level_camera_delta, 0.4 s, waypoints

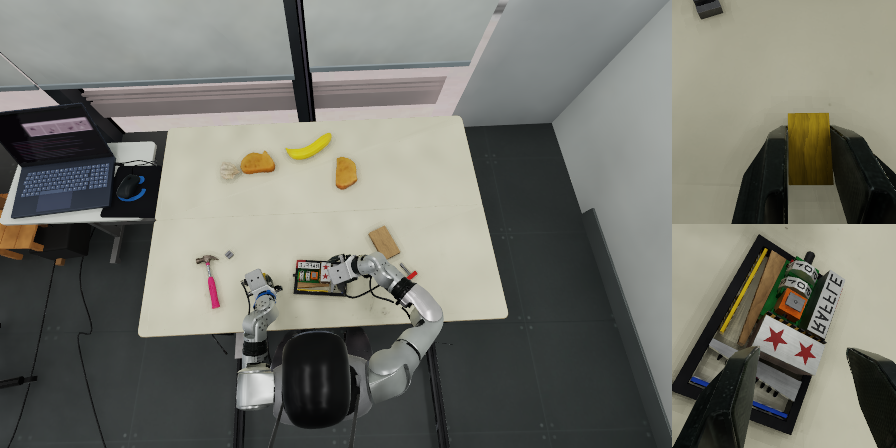R -14 1006 220, -70 71 2, -31 -34 89, 51. L -233 1054 206, -26 69 68, 91 -6 41, 22. Camera 1104, 0 94 35, 100 0 0

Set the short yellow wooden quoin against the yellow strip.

R499485493541464487499 L578473520490542464488
